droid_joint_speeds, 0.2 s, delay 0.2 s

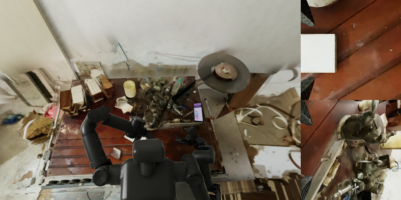R joints 32 -19 -28 -158 -3 64 53, 329 -250 111, 64 46 -61, 58 -82 -1, 95. L joints 71 157 60 -130 49 58 -31, 309 53 30, 0 0 -100, -84 55 -1, 95. Camera -121 -8 1339, 52 -2 -85, -4 -100 0

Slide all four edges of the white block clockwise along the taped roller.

[0.00, 0.00, 0.00, 0.00, 0.00, 0.00, 0.00, 0.00, 0.08, 0.03, -0.05, 0.05, -0.05, -0.02, 0.06, 0.00]
